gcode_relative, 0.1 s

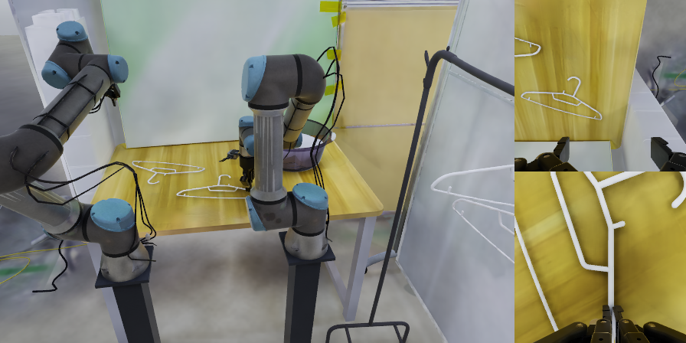R 371 -153 22, -1 0 -100, 87 -50 -1, 5. L 377 371 427, 48 2 -88, -2 100 1, 88. Camera -915 14 871, 85 -14 -51, -16 -99 0

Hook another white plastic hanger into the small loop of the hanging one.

T1 G91 G1 X-1.9 Y-2.7 Z14.6 A0.0 B0.1 C-0.5 S0.0
